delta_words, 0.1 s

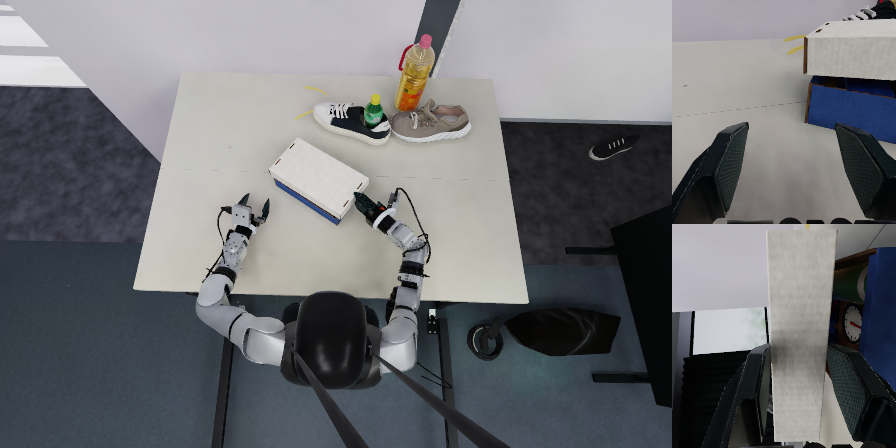R 75 890 385, -69 11 72, 7 99 -8, 35. L -221 939 401, 26 12 96, 96 -1 -27, 60. Camera 1000, 2 95 33, 100 -2 0

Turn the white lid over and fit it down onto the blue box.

R left 4 up 6 away 1 tipaway 1 ccw 1 close 35 L right 0 open 1
